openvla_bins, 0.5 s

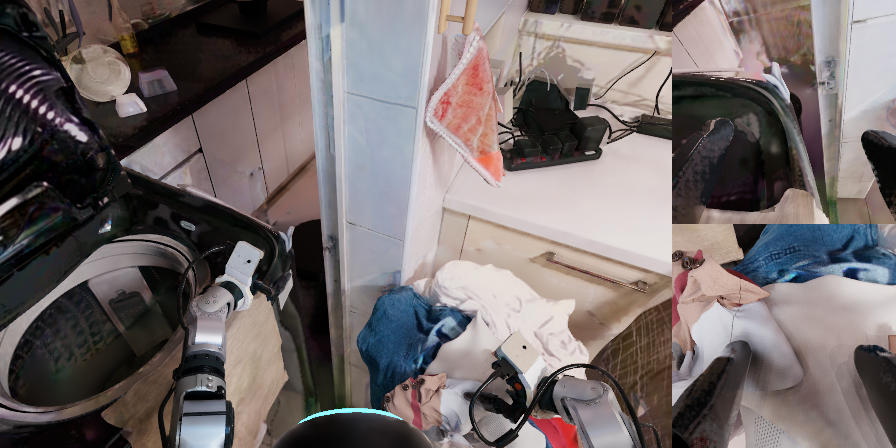R 242 254 709, -52 14 85, 72 -46 52, 65. L -132 79 824, 41 -35 84, 87 44 -24, 76. Camera 700, -4 -73 -68

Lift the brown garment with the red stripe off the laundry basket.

127 137 138 129 126 130 216 128 128 128 128 128 128 253
